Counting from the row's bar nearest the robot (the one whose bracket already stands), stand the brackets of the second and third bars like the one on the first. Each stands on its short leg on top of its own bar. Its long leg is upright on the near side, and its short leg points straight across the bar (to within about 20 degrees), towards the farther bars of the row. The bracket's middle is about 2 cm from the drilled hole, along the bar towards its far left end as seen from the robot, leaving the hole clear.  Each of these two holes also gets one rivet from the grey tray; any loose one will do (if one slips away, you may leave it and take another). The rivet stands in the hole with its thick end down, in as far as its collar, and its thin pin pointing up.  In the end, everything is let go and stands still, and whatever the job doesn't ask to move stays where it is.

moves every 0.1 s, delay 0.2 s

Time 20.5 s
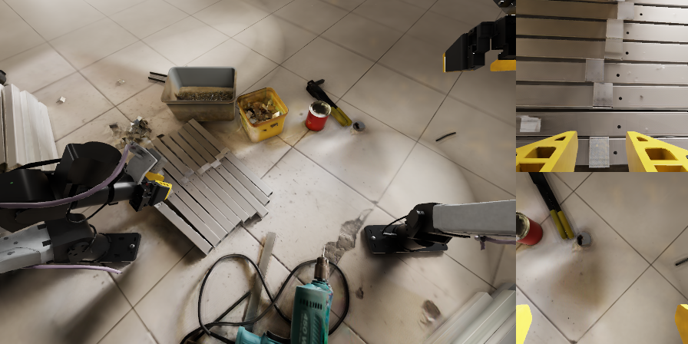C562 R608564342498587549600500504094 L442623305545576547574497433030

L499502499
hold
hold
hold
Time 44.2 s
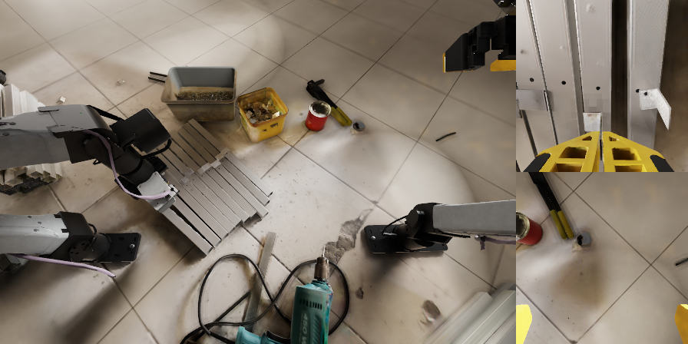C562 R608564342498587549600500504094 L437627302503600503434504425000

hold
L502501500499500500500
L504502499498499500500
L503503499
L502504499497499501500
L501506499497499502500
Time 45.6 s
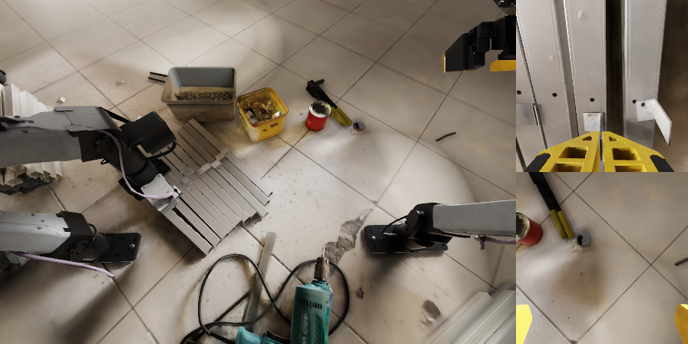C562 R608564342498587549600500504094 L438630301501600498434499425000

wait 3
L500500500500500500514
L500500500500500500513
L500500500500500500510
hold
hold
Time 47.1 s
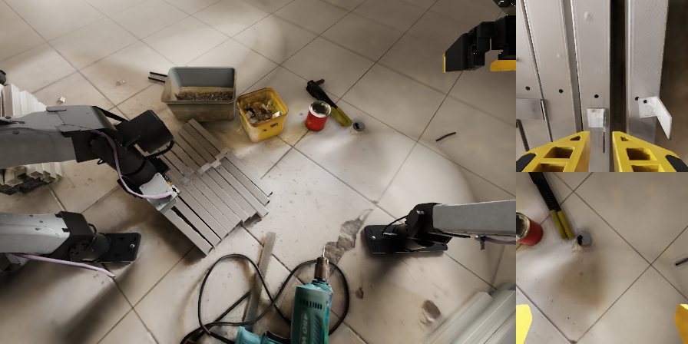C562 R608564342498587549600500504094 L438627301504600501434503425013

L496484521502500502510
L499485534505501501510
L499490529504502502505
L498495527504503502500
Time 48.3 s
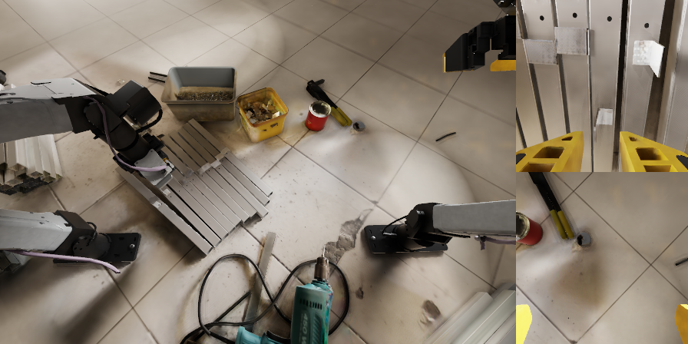C562 R608564342498587549600500504094 L434624315506600505435507425022

L501498517503501501500
L501497515
L502496512
L502495510
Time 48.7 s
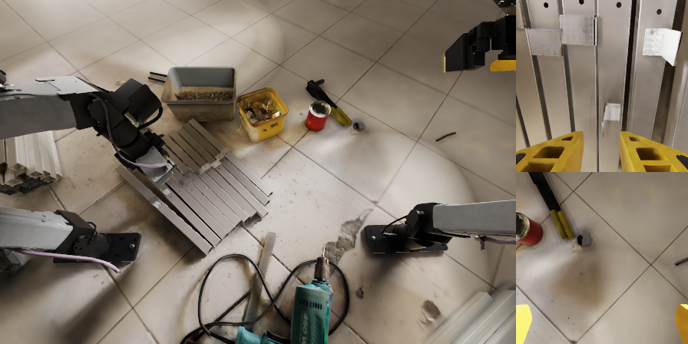C562 R608564342498587549600500504094 L434624318506600505434508425022

L502495510
L503495510
L503495510
L501496508
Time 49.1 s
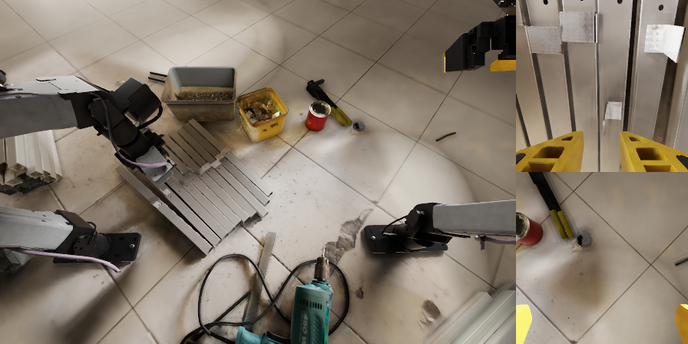C562 R608564342498587549600500504094 L434624318506600505434508425022

L500498504
L499499502
hold
hold
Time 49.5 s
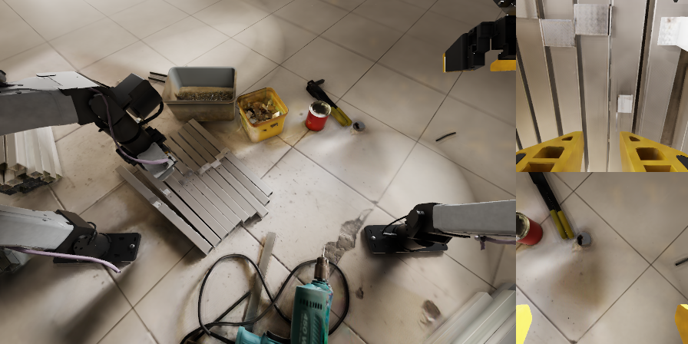C562 R608564342498587549600500504094 L435623320505600507434509426022

hold
hold
L498505498498500501500
L497510497496500502500
L497509497496500502500
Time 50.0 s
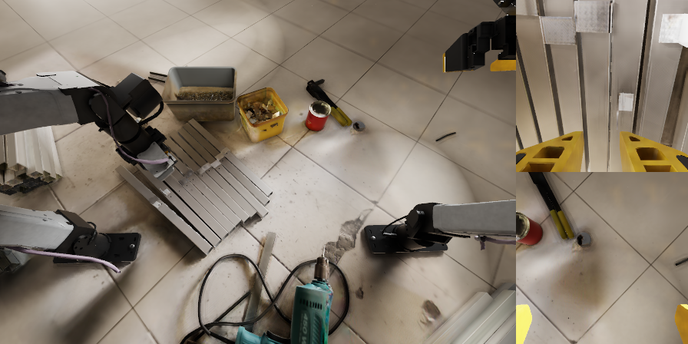C562 R608564342498587549600500504094 L434623321505600508434509426022

L497510497496500502500
L497509497496500502500
L497509496496500502500
L498509496496500502500
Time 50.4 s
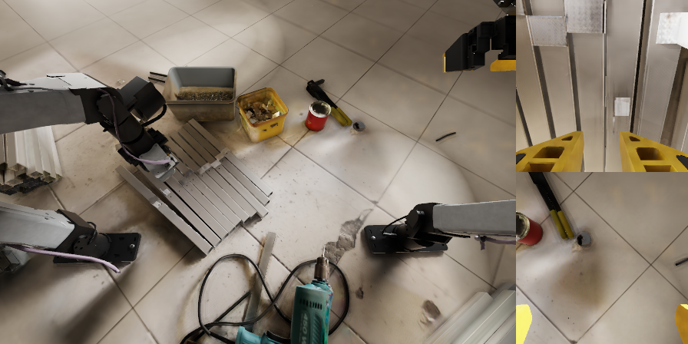C562 R608564342498587549600500504094 L434626321503600504433505426022

L498509496496500502500
L498509496496500502500
L498506496497500501500
L499503497
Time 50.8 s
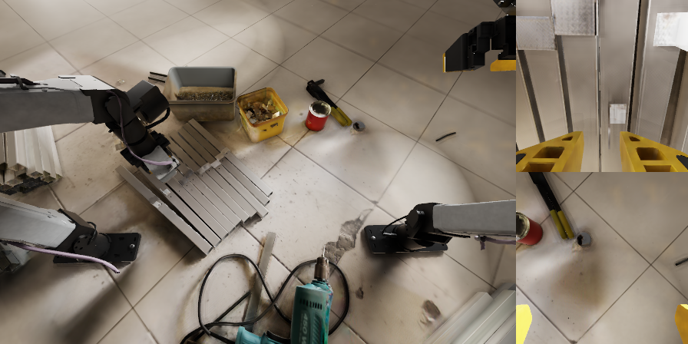C562 R608564342498587549600500504094 L433628320500600501433501425022

L499502497
L499502497
L499502497
L499502497
L499502497
L499502497
L499502497
L499502497
L499502497
L500502497
L500502497
L500502497
L500502497
L500501498
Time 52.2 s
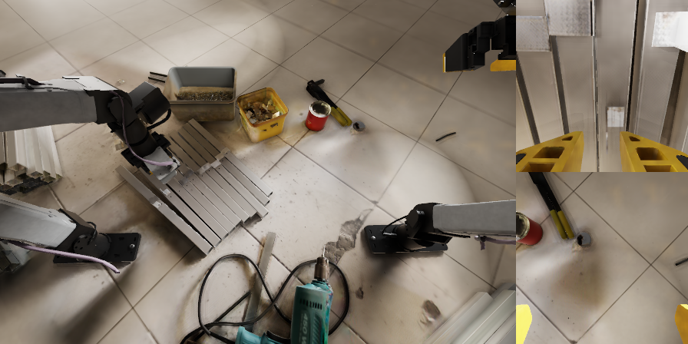C562 R608564342498587549600500504094 L433629320500600499433499426022

hold
hold
hold
L500500500500500500478
L500500500500500500478
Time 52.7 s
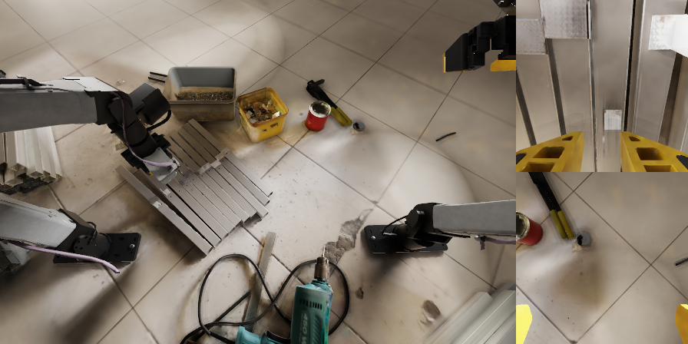C562 R608564342498587549600500504094 L433629319500600498433499426022

L500500500500500500493
hold
hold
hold
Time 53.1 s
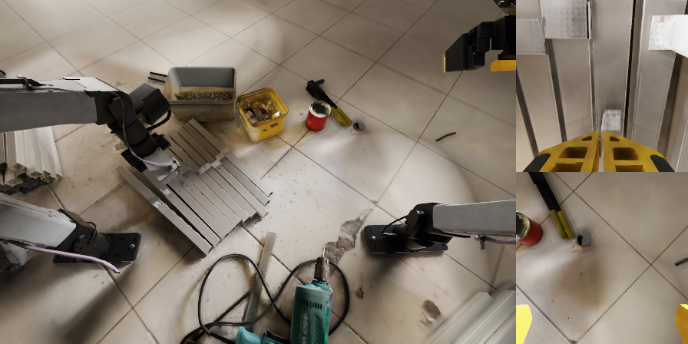C562 R608564342498587549600500504094 L433629319500600498433499426001

L501496501502500499500
L501491502504500498500
L503488503502500499500
L504485504500500501500
L505486506500477500500
L507488510503454499500
L506491508503436500500
L505492507503427500500
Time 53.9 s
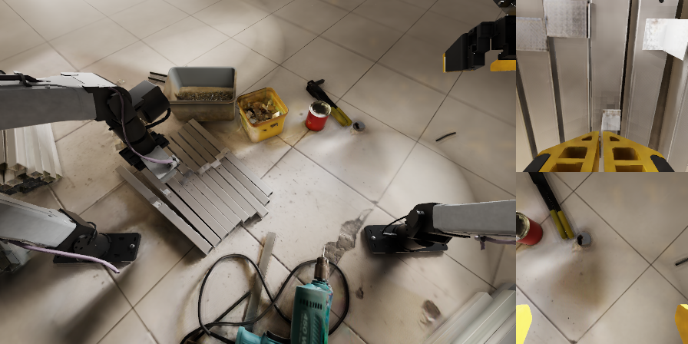C562 R608564342498587549600500504094 L433628319498600496436496423001

L506492507503423500500
L506492507504420500500
L506492507504419500500
L506492508504418500500
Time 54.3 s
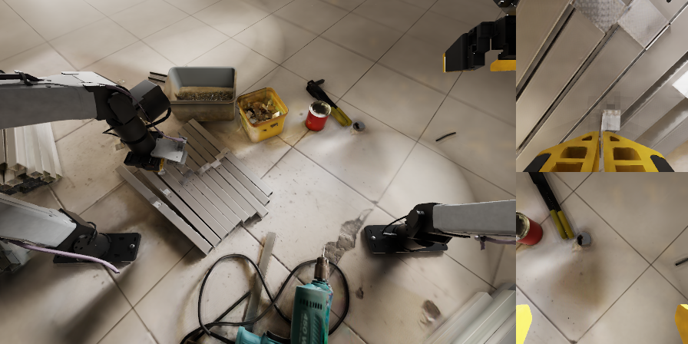C562 R608564342498587549600500504094 L433628319498600496504496400001

L505492508504419500500
L505492508504419500500
L505492508504419500500
L505492508504418500500
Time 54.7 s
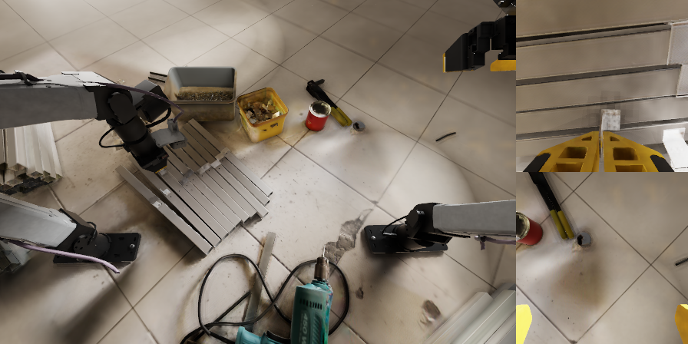C562 R608564342498587549600500504094 L433628319498600497566499425001

L505492508504418500500
L505492508504418500500
L504492508504418500500
L504492508504418501500
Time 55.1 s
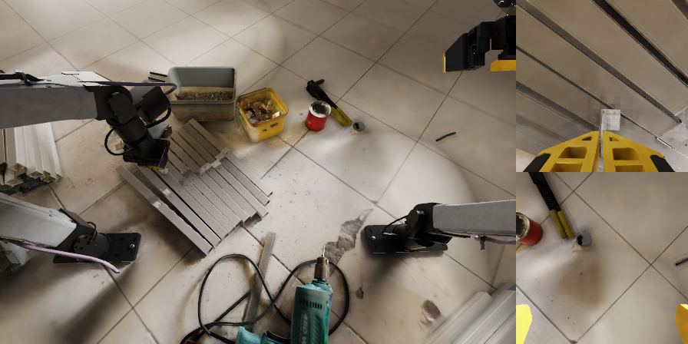C562 R608564342498587549600500504094 L433628319498600496600501493000

L509493499504440500500
L515494491505463499500
L518494484505481498500
L516495482505489498500
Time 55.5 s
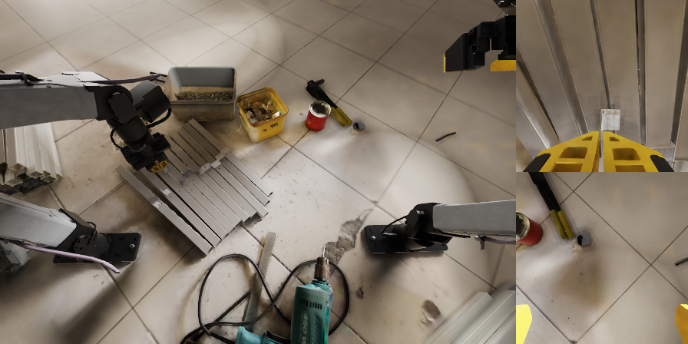C562 R608564342498587549600500504094 L434628318499600496575504566000

L513495486505493497500
L509496493505495498500
L507496495505496498500
L507496495505497499500
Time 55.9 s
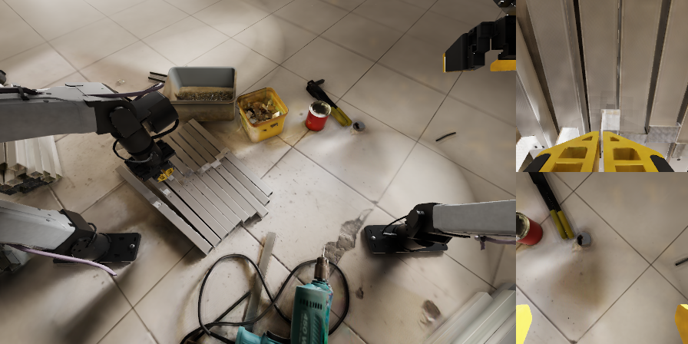C562 R608564342498587549600500504094 L438628312500600497568502573000

L507495494504498499500
L507495496504498499500
L507496496505498498500
L507496495505499498500
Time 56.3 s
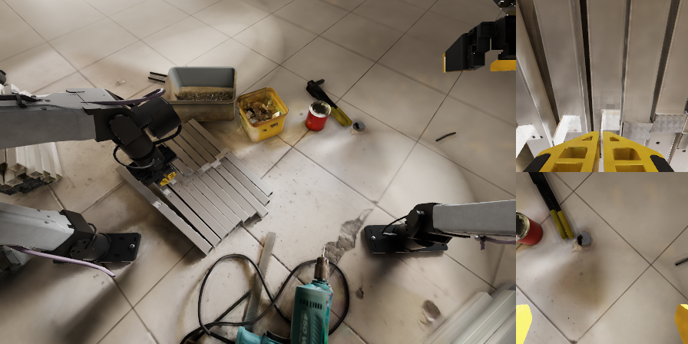C562 R608564342498587549600500504094 L440628309501600498567501574000

L506495496504499498500
L504495499504499499500
L503495501504499499500
L503495502504499499500
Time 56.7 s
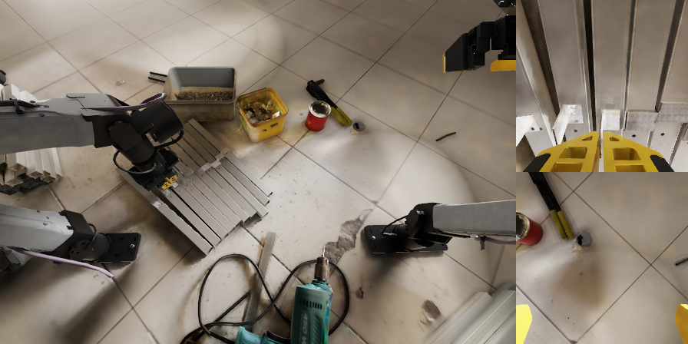C562 R608564342498587549600500504094 L442628307501600499567500574000

L502495502504499499500
L502495503504499499500
L502495503504500499500
L501496503503500499500
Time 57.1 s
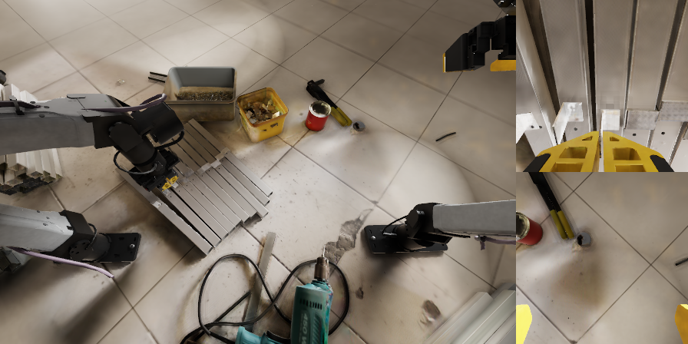C562 R608564342498587549600500504094 L442628306502600499566500575000

L500498503
L499499502
L499500502
hold
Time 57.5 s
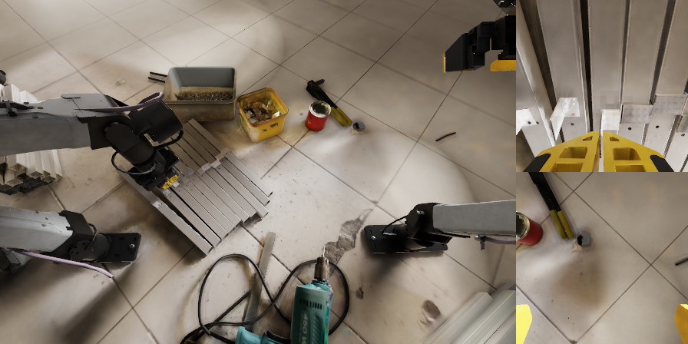C562 R608564342498587549600500504094 L443627307503600501566497575000

hold
hold
hold
hold
